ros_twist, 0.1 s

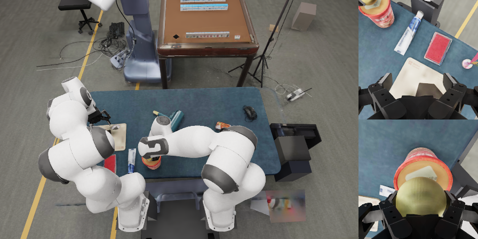R 251 144 149, -15 30 -94, -92 -39 2, 70. L 377 427 246, -31 -21 -93, -55 84 0, 85. Camera -154 -42 1238, 50 1 -86, -1 -100 -2

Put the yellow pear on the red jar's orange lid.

right_twist: {linear: {x: 0.001, y: -0.002, z: 0.003}, angular: {x: 0.00, y: 0.00, z: 0.00}}
right_gripper: {position: 0.031}
left_twist: {linear: {x: 0.000, y: 0.000, z: 0.000}, angular: {x: 0.00, y: 0.00, z: 0.00}}
left_gripper: {position: 0.085}
